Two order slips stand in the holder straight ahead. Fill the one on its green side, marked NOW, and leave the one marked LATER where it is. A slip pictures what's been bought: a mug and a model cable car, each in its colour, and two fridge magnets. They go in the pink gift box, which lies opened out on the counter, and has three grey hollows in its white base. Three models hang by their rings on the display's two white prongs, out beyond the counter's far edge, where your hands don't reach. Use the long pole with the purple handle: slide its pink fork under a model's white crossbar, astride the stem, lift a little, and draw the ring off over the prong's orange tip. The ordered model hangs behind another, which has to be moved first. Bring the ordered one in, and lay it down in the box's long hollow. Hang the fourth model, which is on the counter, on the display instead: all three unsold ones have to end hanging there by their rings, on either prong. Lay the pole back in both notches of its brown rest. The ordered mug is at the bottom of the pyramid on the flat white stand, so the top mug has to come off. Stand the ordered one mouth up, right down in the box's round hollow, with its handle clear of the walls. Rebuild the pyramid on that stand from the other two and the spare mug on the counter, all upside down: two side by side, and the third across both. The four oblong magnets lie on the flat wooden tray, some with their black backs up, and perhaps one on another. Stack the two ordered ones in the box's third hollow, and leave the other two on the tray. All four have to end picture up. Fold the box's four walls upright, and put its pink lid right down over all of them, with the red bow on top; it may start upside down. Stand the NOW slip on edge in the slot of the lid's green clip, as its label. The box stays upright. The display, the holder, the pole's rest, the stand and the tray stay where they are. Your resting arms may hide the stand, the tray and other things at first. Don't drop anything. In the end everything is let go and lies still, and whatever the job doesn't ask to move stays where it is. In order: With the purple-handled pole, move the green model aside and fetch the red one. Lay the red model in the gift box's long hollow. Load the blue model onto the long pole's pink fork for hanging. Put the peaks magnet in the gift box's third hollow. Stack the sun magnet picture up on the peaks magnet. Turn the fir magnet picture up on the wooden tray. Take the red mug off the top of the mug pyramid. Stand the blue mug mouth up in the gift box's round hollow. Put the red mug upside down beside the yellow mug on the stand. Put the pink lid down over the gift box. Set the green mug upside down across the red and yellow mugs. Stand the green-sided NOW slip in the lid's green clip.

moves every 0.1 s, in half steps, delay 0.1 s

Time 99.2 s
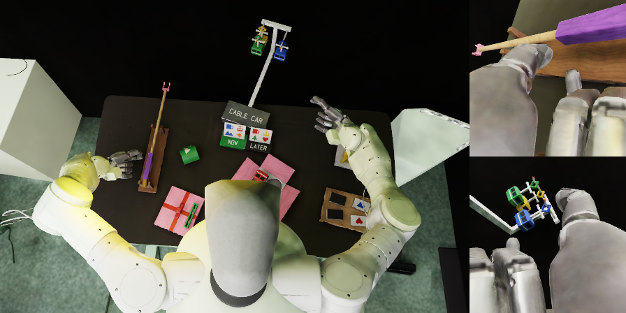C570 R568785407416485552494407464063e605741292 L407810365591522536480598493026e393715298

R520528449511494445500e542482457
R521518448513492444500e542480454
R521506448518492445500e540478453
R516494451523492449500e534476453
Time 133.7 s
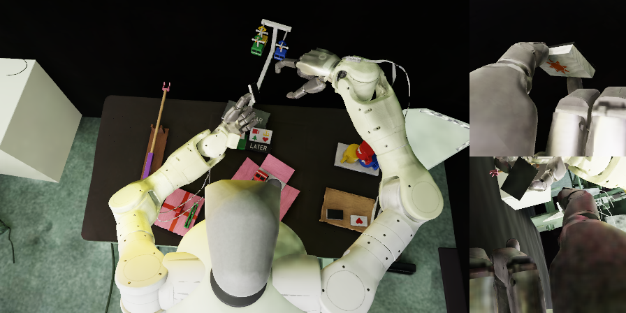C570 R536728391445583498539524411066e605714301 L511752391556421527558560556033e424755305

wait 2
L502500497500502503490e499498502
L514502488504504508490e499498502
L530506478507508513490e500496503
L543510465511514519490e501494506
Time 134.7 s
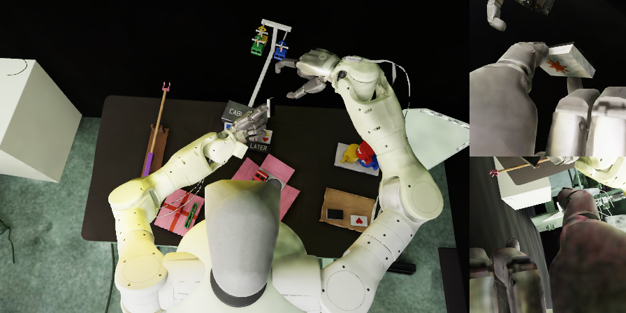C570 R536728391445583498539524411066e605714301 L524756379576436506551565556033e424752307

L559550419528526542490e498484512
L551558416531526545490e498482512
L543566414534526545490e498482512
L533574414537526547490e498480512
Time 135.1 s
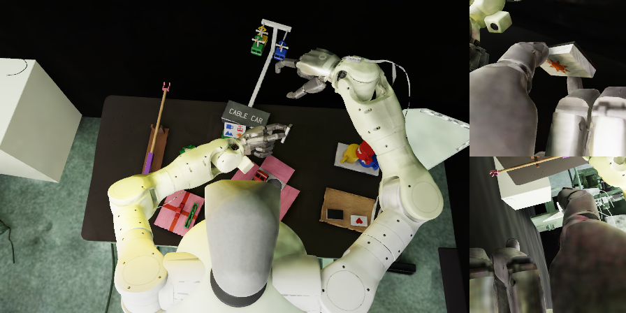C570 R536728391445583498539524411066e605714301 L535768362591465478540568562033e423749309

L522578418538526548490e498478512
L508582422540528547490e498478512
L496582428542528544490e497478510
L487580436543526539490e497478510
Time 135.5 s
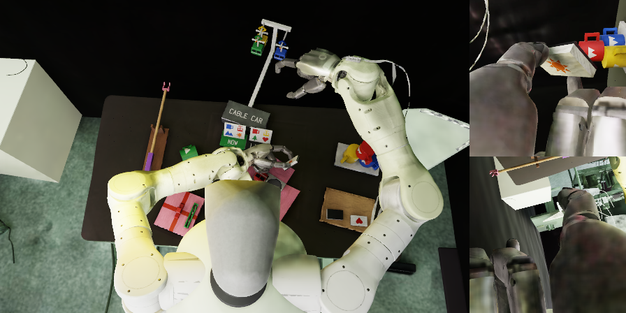C570 R536728391445583498539524411066e605714301 L538785344589509455531560574033e423744312

L479578443543524539490e497478510
L471572449544524538490e495478509
L465564460544524532490e495478509
L463556466542524528490e497478508
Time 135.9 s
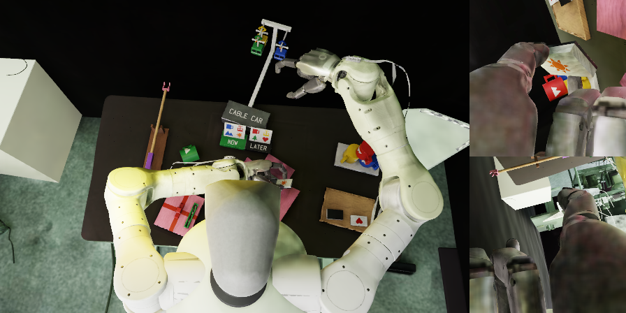C570 R536728391445583498539524411066e605714301 L533801333571549449532542585033e422740314

L462550470540522524490e495480506
L463544473538522520490e495480506
L465534477535522517490e496480505
L468528482532520515490e496482505
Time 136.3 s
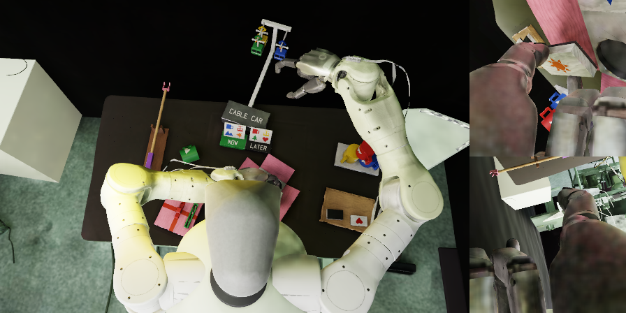C570 R536728391445583498539524411066e605714301 L525811327552574457542522588033e421735315

L471524485528518512490e498484503
L476516486525516510490e498486503
L479512488521512506490e498488503
L483510492515510504490e499490502
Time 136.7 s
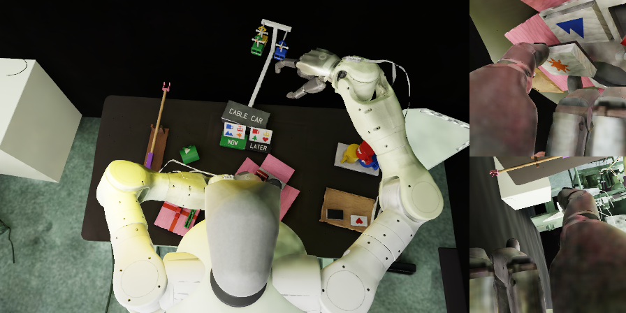C570 R536728391445583498539524411066e605714301 L519816324540585467552508585032e421732316

L489506494510508503490e499494502
L494502495506504502490e499496502
L497502500e500500500
L499500502
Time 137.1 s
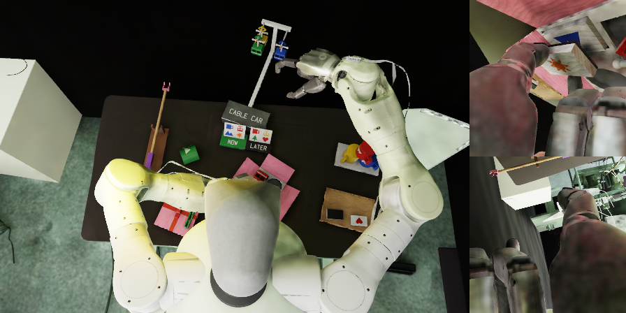C570 R536728391445583498539524411066e605714301 L517817323537588471556504583032e421731316

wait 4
L498504499
L497506500
L497506500498498499490
L496506499
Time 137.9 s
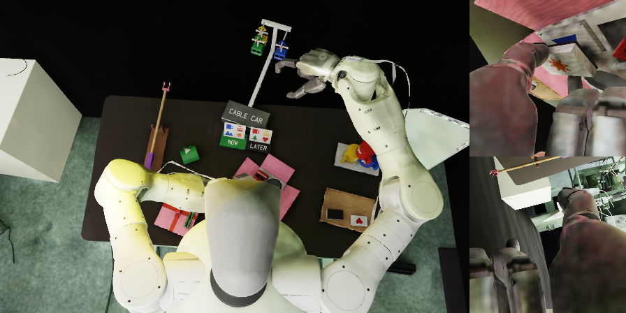C570 R536728391445583498539524411066e605714301 L516817323537588471555504583032e420731316

L496506499498498499490
L497506500
L500506500
L500508500
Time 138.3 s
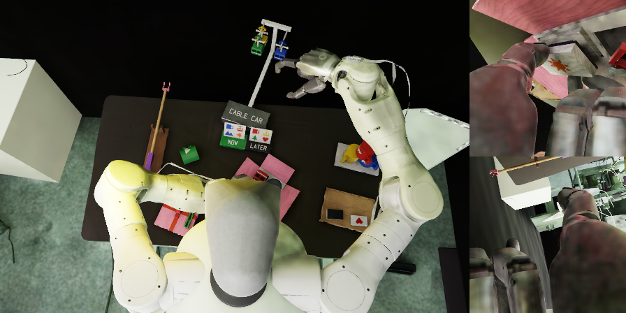C570 R536728391445583498539524411066e605714301 L516819323538588471555504584032e420732315

L500508500
L500508500
L501506498
L501504498
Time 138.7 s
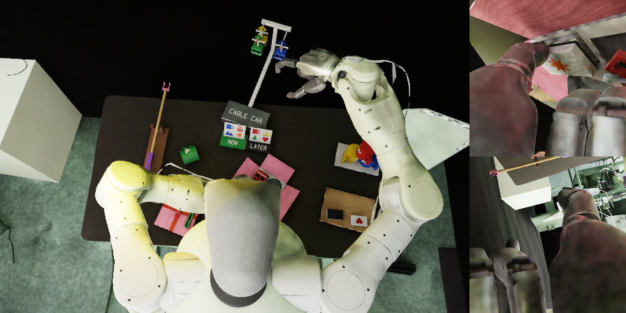C570 R536728391445583498539523411066e605714301 L516820323538588471554504584032e421733315

hold
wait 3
L500500500500500500517
L500500500500500500517
L500500500500500500516
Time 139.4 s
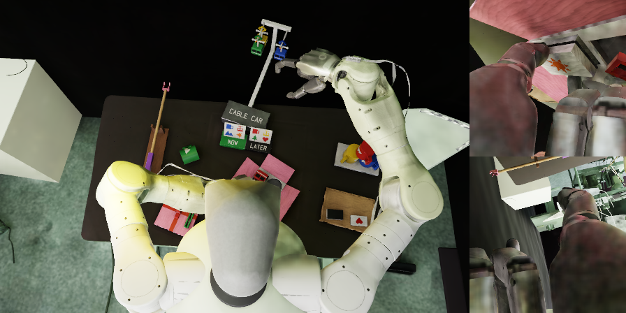C570 R536728391445583498539523411066e605714301 L516821323538588471554504584037e421733315

hold
hold
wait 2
L498490499
L497480500
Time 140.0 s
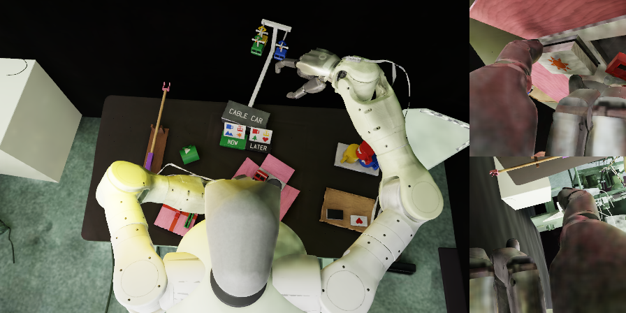C570 R536728391445583498539523411066e605714301 L516820323538588471555504584044e421733315

L498478503
L498478503
L498488503
L499496502
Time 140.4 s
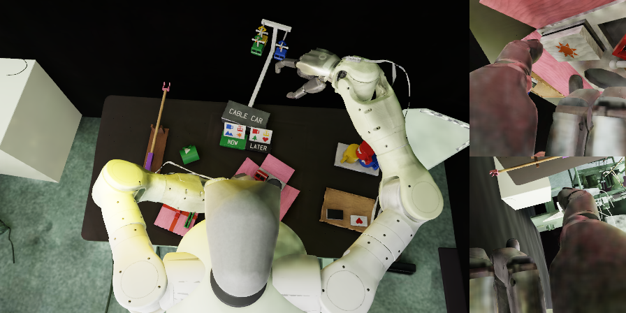C570 R536728391445583498539523411066e605714301 L515816323538588471555504584044e419730315

hold
hold
R500504500e499500502
R500512500e500508500
R501524498497500500500e501516498
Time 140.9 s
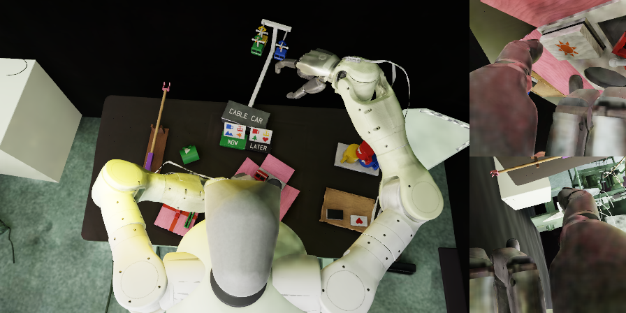C570 R536729391445583498539523411066e605715301 L515816323538588471555504584044e419730315

R501536496495502503500e504526495
R501548493496502505500e506534489
R505558491496504505500e508540486
R507566488493506505500e509546482
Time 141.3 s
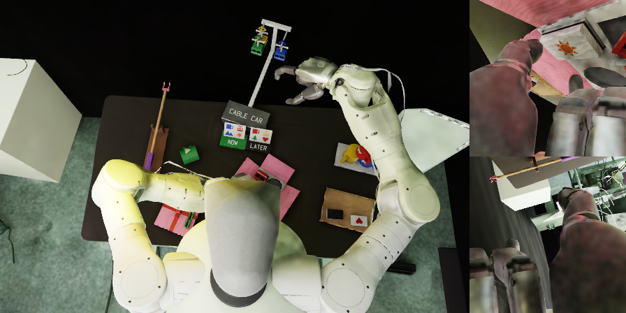C570 R536737390443582496537522410066e606721300 L515816323538588471555504584044e419730315

R510576485492506507500e509552476
R511582480492508507500e510554472
R515586474492510504500e510556465
R521590471492510504500e511558457
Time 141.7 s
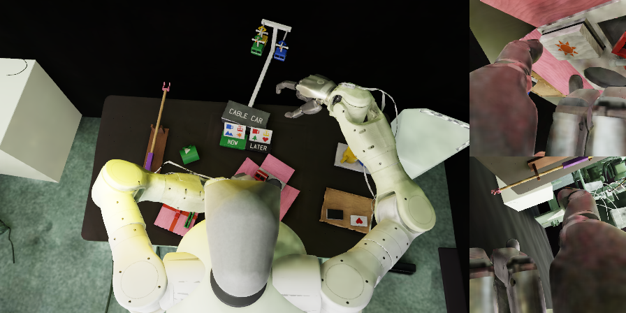C570 R538753386439579495531518407066e608732294 L515816323538588471555504584044e419730315

R525592469492512504500e510556452
R530594462492514504500e512554443
R535594456492516501500e511550437
R539594451490516500500e511544432
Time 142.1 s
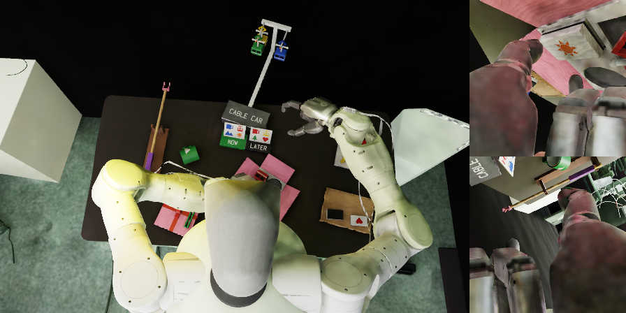C570 R544773379437577497521514403066e610744283 L515816323538588471555504584044e419730315

R543592445491518498500e513538426
R546590439492518497500e512532420
R552586434492518494500e511524419
R555580431492518491500e511514419
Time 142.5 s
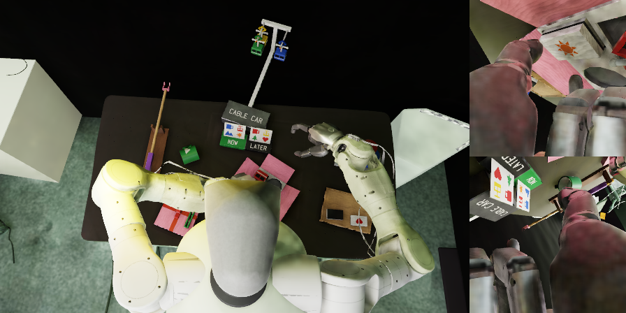C570 R553792367438578501508507401066e613751267 L515816323538588471555504584044e419730315

R554576428493516489500e509506421
R554568425492514488500e510498423
R556560422493514487500e510490423
R555554424494514485500e510484426
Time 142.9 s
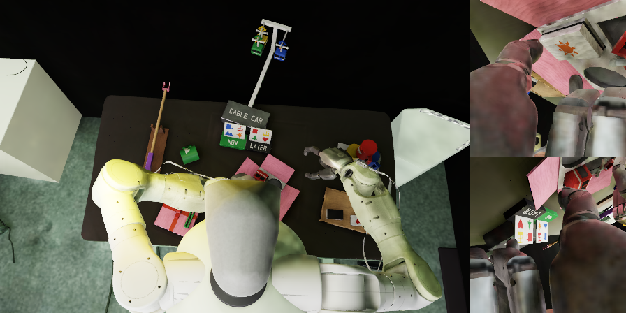C570 R565807352445583503497502400066e615752250 L515816323538588471555504584044e419730315

R554548423492512484500e509478431
R550540424494508482500e508472438
R546530429495506483500e508468445
R542526431495506483500e507466449
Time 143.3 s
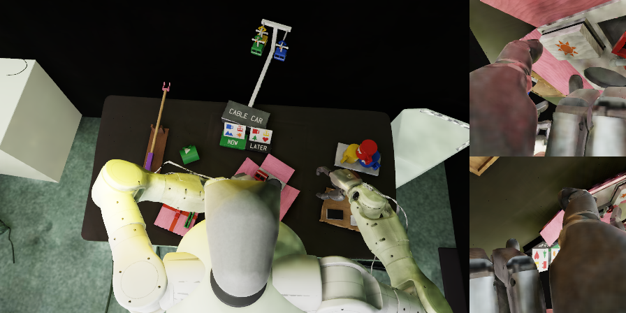C570 R577816336456590504489499401066e617747236 L515816323538588471555504584045e419730315

R538520436495504483500e506464457
R534516440494502485500e507464462
R529512447496502486500e505466468
R523508452497500488500e504466472
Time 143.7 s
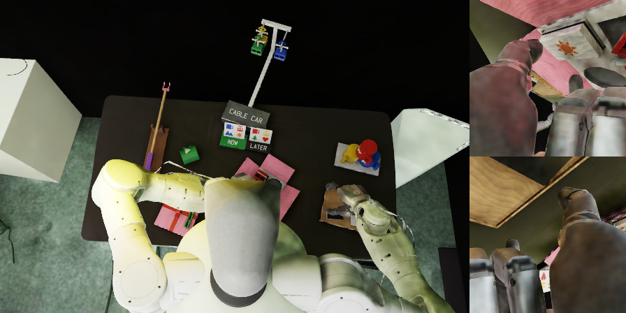C570 R585820323467594502486497401066e618740227 L515816323538588471555504584045e419730315

R518504458497498488500e505468481
R516502464496498489500e505472484
R512502472499498492500e503478487
R509502479499498494500e502482491
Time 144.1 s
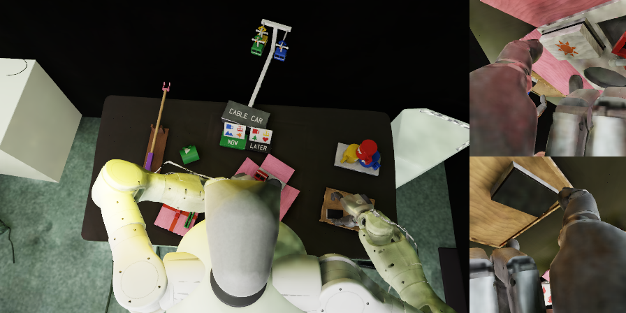C570 R589821314475597499486496401066e619734223 L515816323538588471555504584045e419730315

R507500485498498496500e502488494
R503500492e501492498
Re500496500
hold
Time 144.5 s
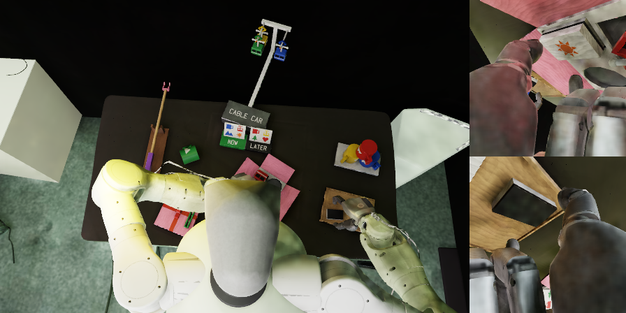C570 R590821311477597498487495401066e619731222 L515816323538588471555504584045e419730315

hold
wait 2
R500502500501502498479 L500500500500500500526
R501504498502502497479 L500500500500500500526
R501506498501500498491 L500500500500500500513
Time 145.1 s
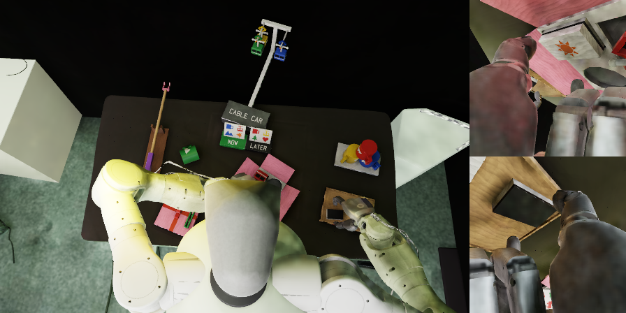C570 R590821311478598499487496401051e619731222 L515816323538588471555504584063e419730315

R500508500
R500508503e509492515
R502506501e510488516
R500506500
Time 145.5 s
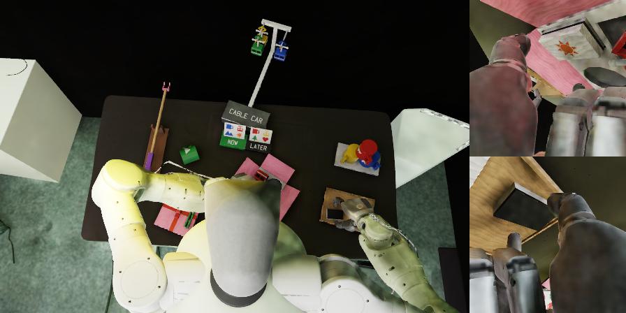C570 R590823312478598500487497401046e620731223 L515816323538588471555504584069e419730315

R500508500
R500508500
R500508500
R502506501
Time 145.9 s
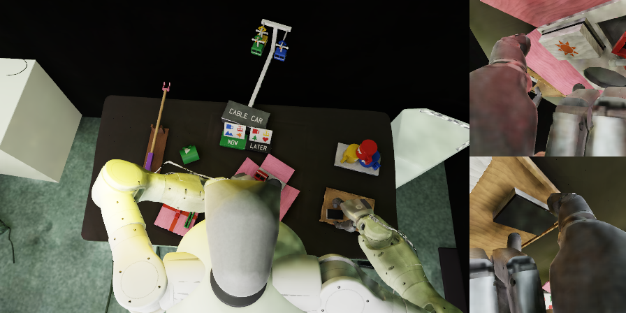C570 R590824311478598499487496401046e621730224 L515816323538588471555504584069e419730315

R502506501e506494512
R500506500e507492513
hold
hold
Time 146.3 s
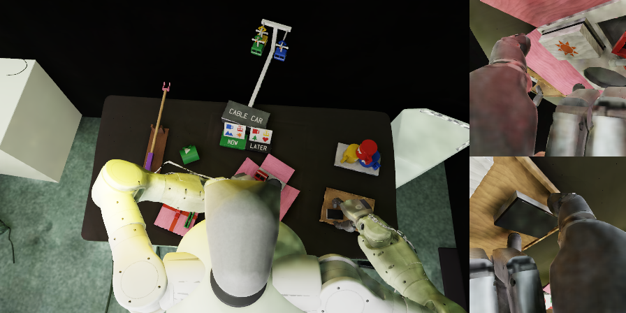C570 R590825312478598500487497401046e621730226 L515816323538588471555504584069e419730315

hold
hold
R501502498500500500460
R501502498500500500460
R500500500501500498470
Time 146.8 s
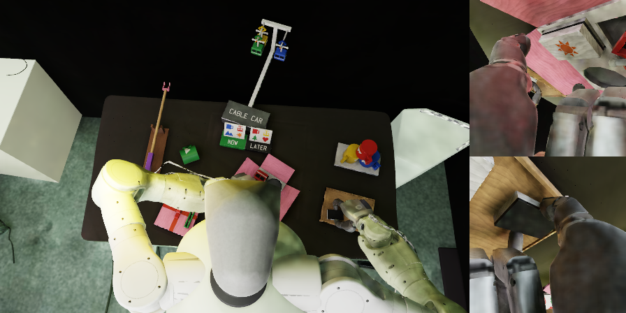C570 R590826311478598499487497401032e621730226 L515816323538588471555504584069e419730315

R500500500501500498470
R500500500500500500470
R500492500
R500484500
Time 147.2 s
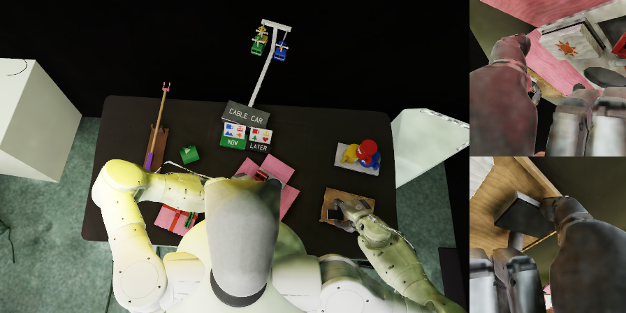C570 R590825311479598500487497401032e621730226 L515816323538588471555504584069e419730315

R500482500
R500482500
R498482499
R498482499
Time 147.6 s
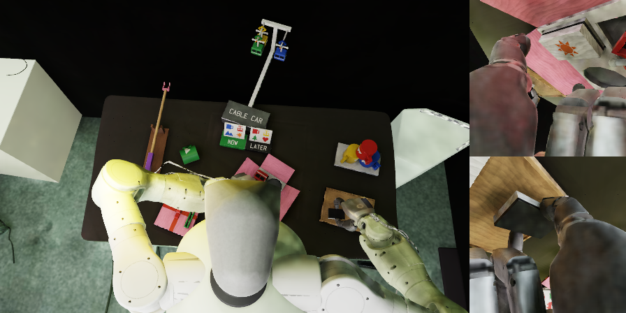C570 R590821312479598500487497401032e621728225 L515816323538588471555504584069e419730315

R500490500
hold
hold
hold
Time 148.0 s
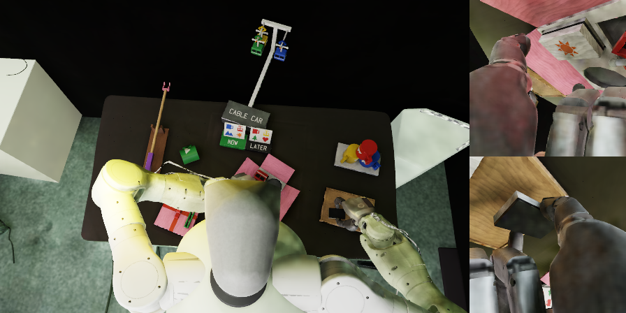C570 R590820312479598500487497401032e621727224 L515816323538588471555504584069e419730315

R487490510502498504490e500502503
R453462537512490514490e501510511
R411424567522478527490e504518524
R383388580531468535490e507522536
R369358578537460537490e508520542
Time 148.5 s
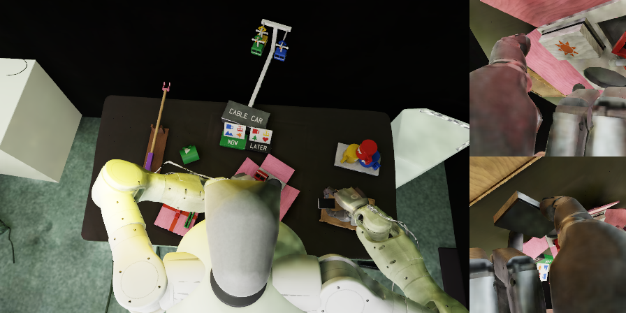C570 R576808321464593507498507400032e622730227 L515816323538588471555504584069e419730315

R369340559539454538490e508518547
R382338536538454533490e507512546
R404356515534458527490e506508541
R430388501528468520490e505504532
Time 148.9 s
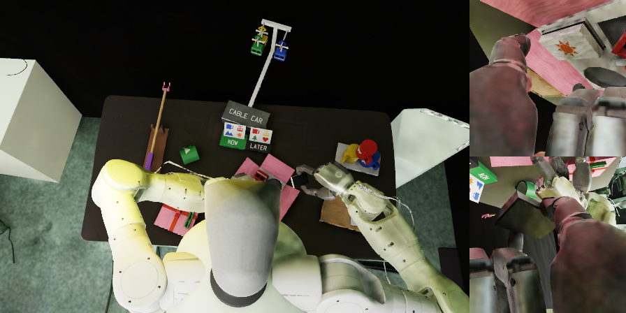C570 R549775332437576514525536410032e623733236 L515816323538588471555504584069e419730315

R460432496515482510490e504500518
R484474498506492502490e501500508
R497496500
hold
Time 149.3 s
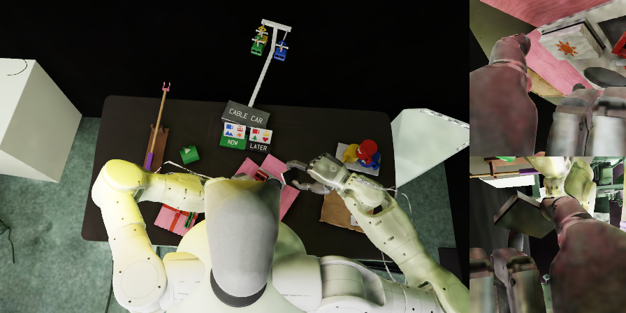C570 R542763332430571513533547418032e624733240 L515816323538588471555504584069e419730315

hold
hold
L502498507e500500500
L508490522496498502500e502500501
L517478539493496502500e506500502
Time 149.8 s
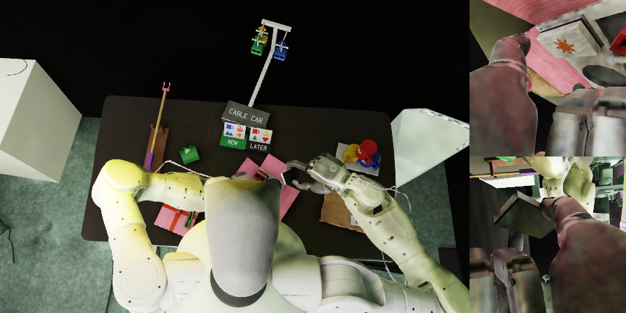C570 R542763332430571513533547418032e624733240 L516815324538588471554505584069e419730316

L525464553490496503500e508500503
L530448559486496502500e509500505
L533430565480496499500e509500505
L533414562474498494500e512500504
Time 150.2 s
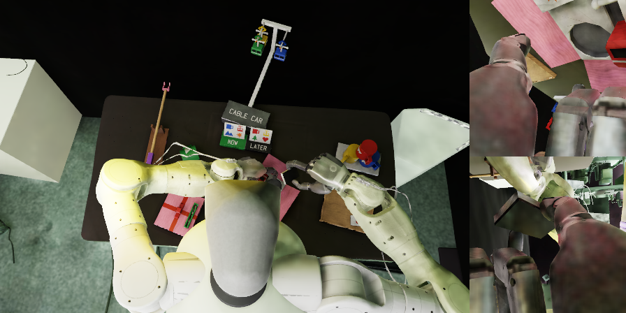C570 R542763332431571513533547418032e624733240 L521806336538585464551514585069e420730316

L531396558470498489500e510500503
L526382548471500485500e509500505
L521376537469504481500e509500505
L515374530469506478500e510500503
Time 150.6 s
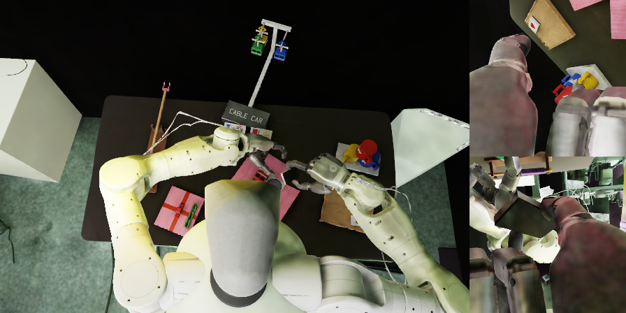C570 R542763332431571513533547418032e624733240 L527782348545571446553528580069e422730317

L507380521475508477500e508500503
L499398514478508480500e506500502
L495422509482506484500e504500501
L496454505490504490500e502500501
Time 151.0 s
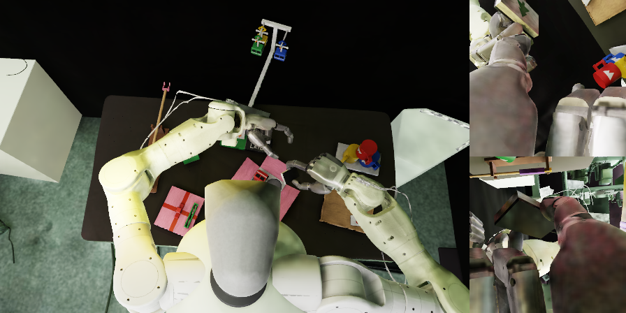C570 R542763332431571513533547418032e624733240 L528759353551552432561533572069e424730318

L499482502e500500500
hold
hold
hold
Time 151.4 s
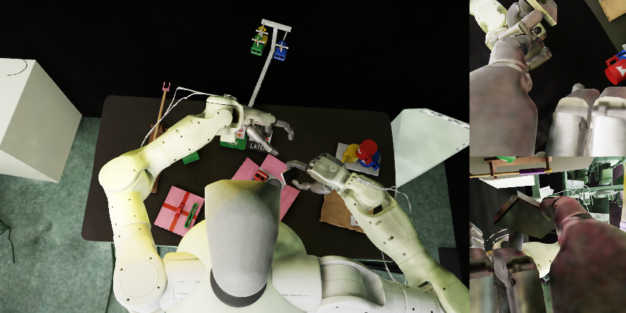C570 R542763332431571513533547418032e624733240 L527755353552549430563533570069e425730318

hold
L510510467502514504500e512506502
L524526409504542511500e533516506
L524526402503546512500e541518507
L512510453501522506500e520508503
L502500491
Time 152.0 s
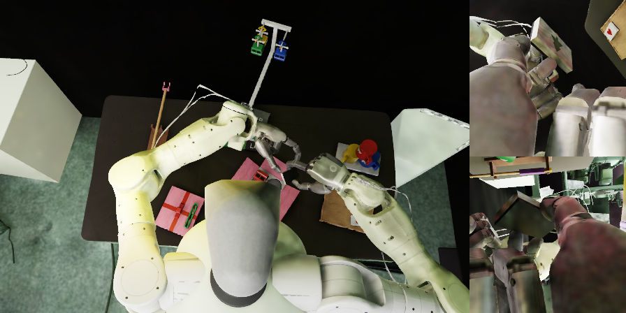C570 R542763332431571513533547418032e624733240 L531759340531553421576537554069e430732319

hold
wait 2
L498504499497498500500
L497506495496496499500
L497504495
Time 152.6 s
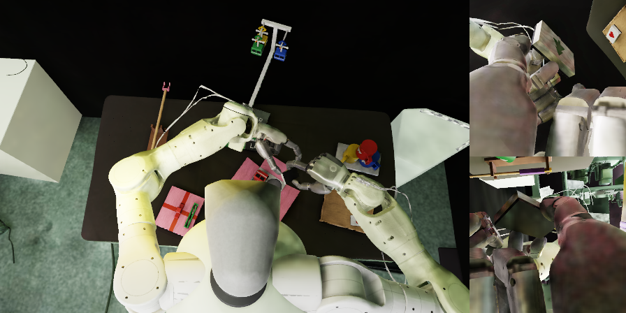C570 R542763332431571513533547418032e624733240 L531759339531552420576537554069e430732319

L498502496e493486502
L501502496e495482503
L504502495
L504502495
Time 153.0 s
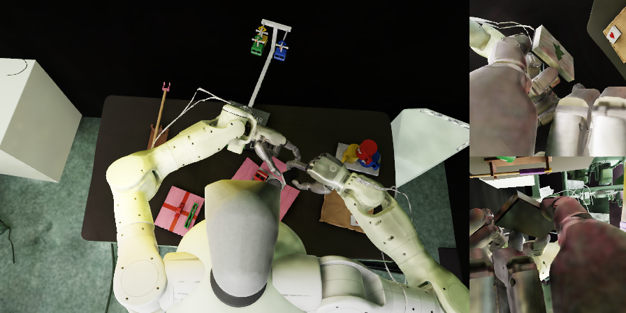C570 R542763332431571513533547418032e624733240 L530760338532551420575538554069e428731319

L502504494
L502504494
L502504494e498486503
L502504494e498484503
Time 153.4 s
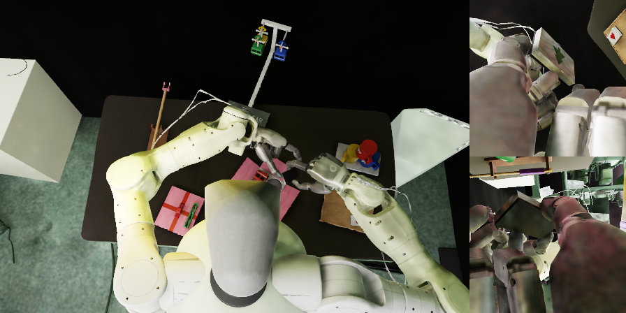C570 R542763332431571513533547418032e624733240 L531761337532551420575538554069e428731319

L504502495
L502502494
L501502496
hold
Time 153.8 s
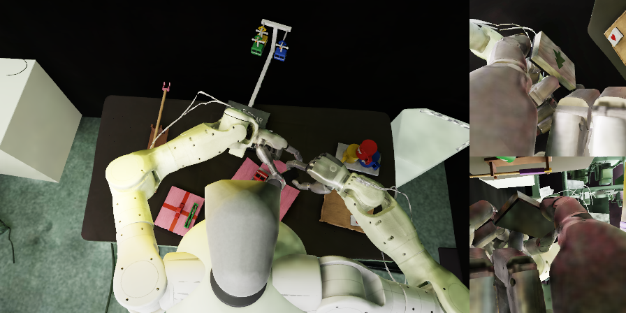C570 R542763332431571513533547418032e624733240 L532761336532551420575537554069e428730319

hold
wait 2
L500500500498498499460
L500500500498498499460
L500500500500500500460
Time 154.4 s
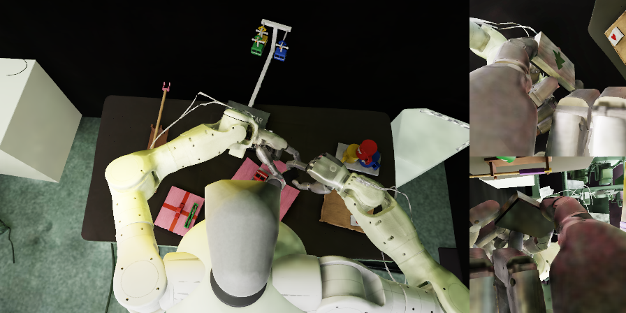C570 R542763332431571513533547418032e624733240 L532762336532551420575538554055e428730319

L502500501500500500460
L500500500500500500460
hold
hold
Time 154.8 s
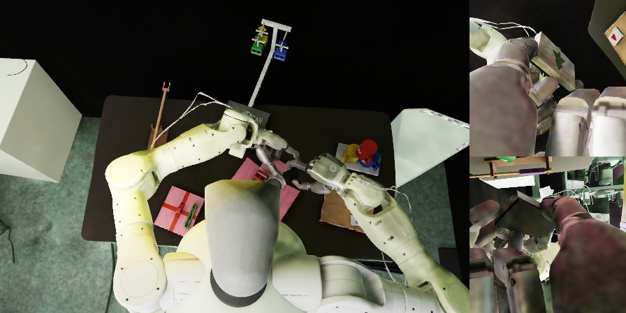C570 R542763332431571513533547418032e624733240 L532762336532551420575538554055e428730319

hold
hold
R500500500500500500517
R500500500500500500517
R500500500500500500516
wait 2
